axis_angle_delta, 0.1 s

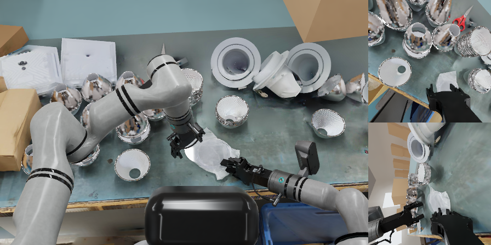R 335 -110 24, 52 72 -46, -27 -37 -89, 20. L 373 -8 71, 11 -14 -98, 61 -77 18, 63. Camera -82 12 879, 55 -1 -84, -2 -100 0

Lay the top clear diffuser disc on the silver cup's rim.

right rotation: 0.99 -0.14 -0.06 0.1; gripper: 1.9
left position: 0.4 -0.3 -1.3; rotation: 0.33 0.66 0.68 1.6; gripper: 6.4
